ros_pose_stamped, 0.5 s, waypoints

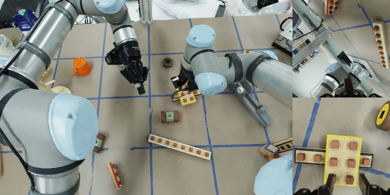R 559 -156 72, 0 3 -100, -31 95 3, 44. L 469 21 225, -90 -26 -35, 44 -57 -70, 0. Camera 177 -20 802, 42 4 -91, -2 -100 -5
right_pose: {position: {x: 0.5591, y: -0.1555, z: 0.0724}, orientation: {x: -0.159, y: 0.987, z: 0.013, w: 0.001}}
right_gripper: {position: 0.0436}
left_pose: {position: {x: 0.4692, y: 0.0206, z: 0.2248}, orientation: {x: -0.697, y: -0.437, z: 0.546, w: 0.158}}
left_gripper: {position: 0.0000}

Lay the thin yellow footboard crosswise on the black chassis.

right_pose: {position: {x: 0.5669, y: -0.1586, z: 0.0703}, orientation: {x: -0.114, y: 0.993, z: 0.000, w: 0.000}}
right_gripper: {position: 0.0434}
left_pose: {position: {x: 0.4691, y: 0.0205, z: 0.2248}, orientation: {x: -0.697, y: -0.437, z: 0.546, w: 0.158}}
left_gripper: {position: 0.0003}
